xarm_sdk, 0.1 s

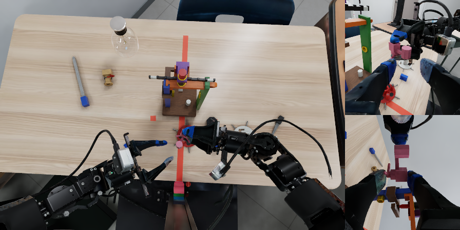R 218 -9 200, 11 99 -2, 16 0 99, 29. L 174 31 213, 45 -89 1, -88 -44 17, 35. Camera 143 19 762, 22 1 -98, 6 -100 0
right.set_servo_cartesian([218.4, -9.4, 200.5, 91.2, -9.0, 173.4])
right.set_gripper_position(271)
left.set_servo_cartesian([174.2, 31.4, 212.9, 86.3, -80.2, 30.2])
left.set_gripper_position(322)

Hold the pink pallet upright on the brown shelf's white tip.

right.set_gripper_position(0)
left.set_servo_cartesian([180.4, 24.1, 212.2, 94.5, -80.7, 20.2])
left.set_gripper_position(326)
